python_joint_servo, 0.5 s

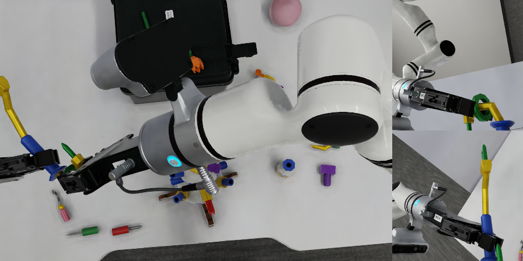R joints 71 109 -91 -94 72 90 40, 271 154 421, -2 72 -70, 59 -55 -59, 32. L joints -16 -85 89 41 -142 -108 -148, 294 203 396, 20 -98 8, 19 -4 -98, 14. Camera 160 27 977, 27 -1 -96, -5 -100 0
right.servo_j([1.247, 1.904, -1.592, -1.637, 1.254, 1.565, 0.702])
right.gripper.move(0.032)
left.servo_j([-0.276, -1.477, 1.560, 0.709, -2.475, -1.888, -2.579])
left.gripper.move(0.014)

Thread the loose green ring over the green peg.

right.servo_j([1.070, 1.949, -1.702, -1.914, 1.079, 1.463, 0.830])
right.gripper.move(0.000)
left.servo_j([0.153, -1.699, 1.560, 1.086, -2.585, -1.616, -2.792])
left.gripper.move(0.000)
